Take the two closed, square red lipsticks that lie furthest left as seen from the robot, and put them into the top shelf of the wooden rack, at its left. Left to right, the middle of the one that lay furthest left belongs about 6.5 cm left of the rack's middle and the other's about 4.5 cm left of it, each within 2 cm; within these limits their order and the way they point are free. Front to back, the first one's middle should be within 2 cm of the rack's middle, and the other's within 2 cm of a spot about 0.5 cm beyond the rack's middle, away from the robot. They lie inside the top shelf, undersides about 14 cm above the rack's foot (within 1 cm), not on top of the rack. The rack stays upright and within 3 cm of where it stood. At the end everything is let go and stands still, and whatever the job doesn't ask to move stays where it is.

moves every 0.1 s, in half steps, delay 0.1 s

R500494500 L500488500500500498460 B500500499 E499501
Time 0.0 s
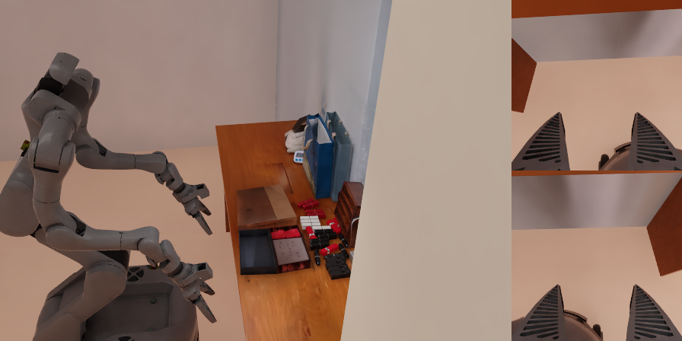C534 R457872561547588506511500401119e342764559 L445871681547588508511503401119e330763676 E500536

R500488500500500498500 L500478500500500496460
R500472500500500496500 L498452500501500492460
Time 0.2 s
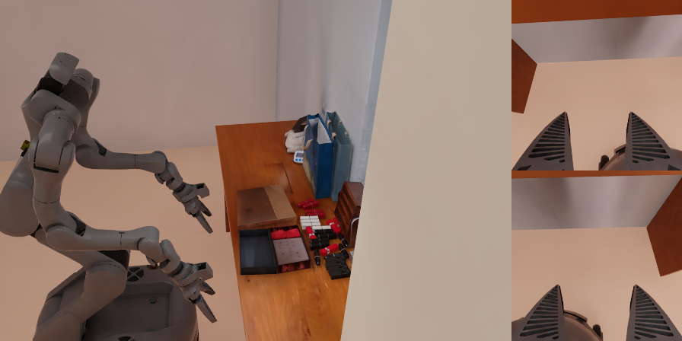C534 R458871561548588506511500401119e341764559 L446869681548587508511503401089e329763676 E500536

R496464500501500494500 L496430500499500490485
R496448500501500492500 L494408499499502488494
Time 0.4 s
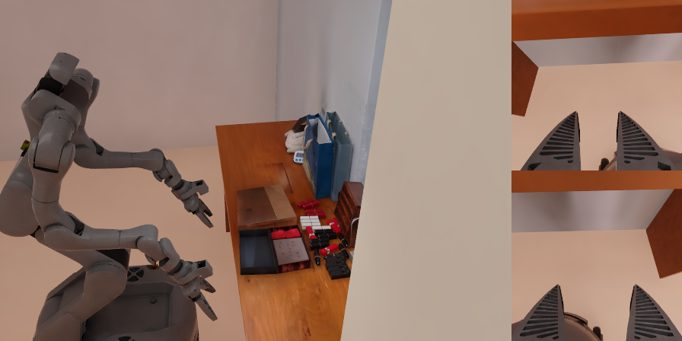C534 R458868561550587506511500401119e340763559 L446864681551586508511503401063e326763675 E500536

R494436499501502490500 L494394497500502484500
R494426497501502488500 L494388499500502484500
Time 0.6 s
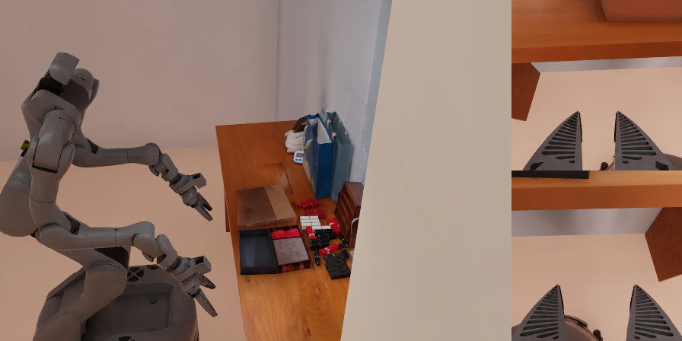C534 R459862561553585506511500401119e336763559 L446854681555583508511503401059e321761675 E500536

R490422497501502488500 L492388497500502484500
R490420497501500488500 L504388498500502482500
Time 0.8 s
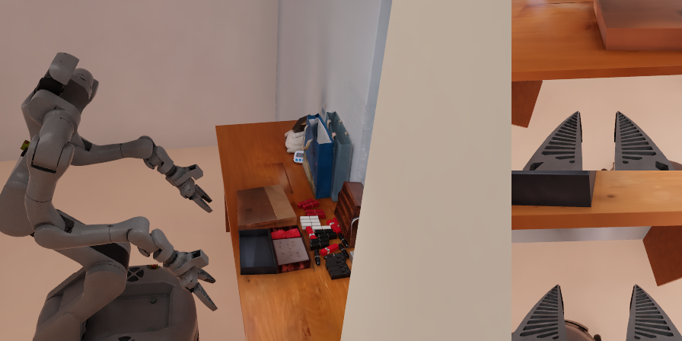C534 R459854562557582506511500401119e332762559 L446842681560579508511502401059e315760675 E500536

R492420497501500486500 L512390497498502480500
R494420495501502486500 L538400500500496482500
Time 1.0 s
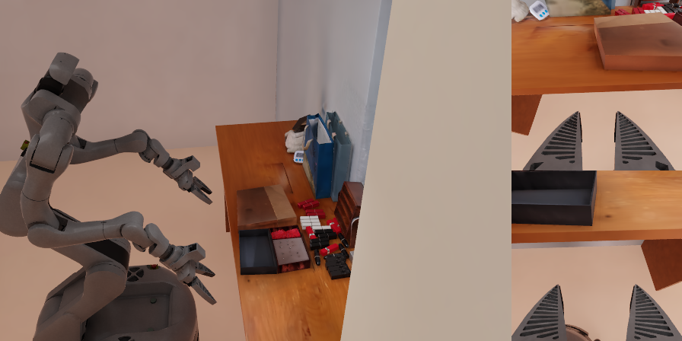C534 R459845562560579507511500401119e327760559 L447830681566575508510501401059e311758675 E500536

R494420495501502488500 L560410502500490484500
R494424497501502488500 L590432503499480488500
